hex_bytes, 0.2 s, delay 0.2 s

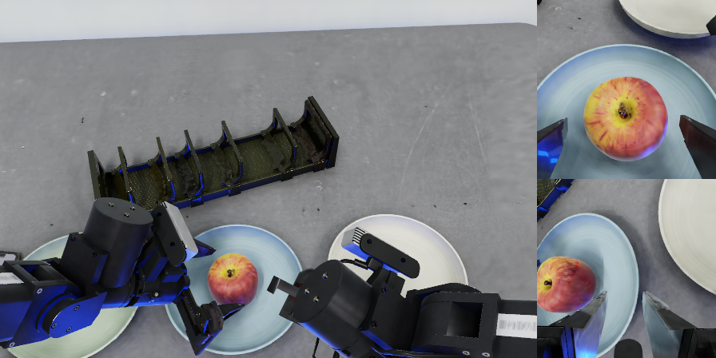R 55 538 245, -28 75 59, 85 49 -22, 29. L -65 563 284, 68 65 35, 46 0 -89, 90. Camera 621, 0 78 63, 100 0 0

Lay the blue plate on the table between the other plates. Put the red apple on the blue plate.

800800800800800800AC07F97FD6D47EF8037FD005
